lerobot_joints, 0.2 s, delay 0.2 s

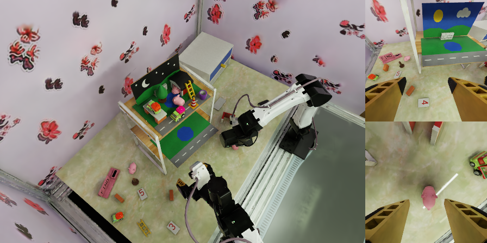R joints 55 103 68 -58 14 103, 206 -81 48, 16 -19 -97, -74 -68 1, 61. L joints -25 37 27 -15 -8 -3, 263 210 197, 87 -25 -42, -27 -96 -1, 79. Camera 119 448 1024, 31 -42 -86, -81 -59 0
{"right_j1.pos": 55.2, "right_j2.pos": 103.1, "right_j3.pos": 68.0, "right_j4.pos": -58.2, "right_j5.pos": 14.5, "right_j6.pos": 102.8, "right_grip.pos": 66, "left_j1.pos": -25.5, "left_j2.pos": 36.7, "left_j3.pos": 27.4, "left_j4.pos": -15.2, "left_j5.pos": -7.7, "left_j6.pos": -2.9, "left_grip.pos": 85}

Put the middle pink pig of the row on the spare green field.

{"right_j1.pos": 53.6, "right_j2.pos": 103.2, "right_j3.pos": 61.4, "right_j4.pos": -49.2, "right_j5.pos": 9.4, "right_j6.pos": 100.1, "right_grip.pos": 67, "left_j1.pos": -25.5, "left_j2.pos": 36.7, "left_j3.pos": 27.4, "left_j4.pos": -15.2, "left_j5.pos": -7.7, "left_j6.pos": -2.9, "left_grip.pos": 86}
